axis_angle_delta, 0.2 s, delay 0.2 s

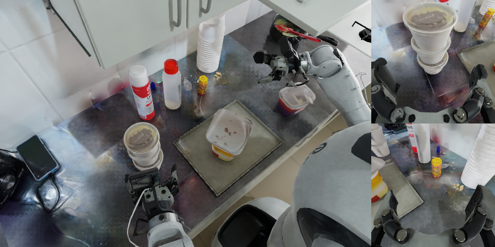R 454 -280 153, 69 70 -17, 72 -70 0, 120. L 407 257 165, 86 -43 -26, -45 -89 0, 120. Camera 169 358 820, 37 -37 -85, -69 -72 1

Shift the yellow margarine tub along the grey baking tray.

right position: -0.9 5.0 -3.6; rotation: -0.04 0.03 1.00 21.5
left position: -4.4 -6.7 -3.4; rotation: 0.01 0.03 -1.00 8.6
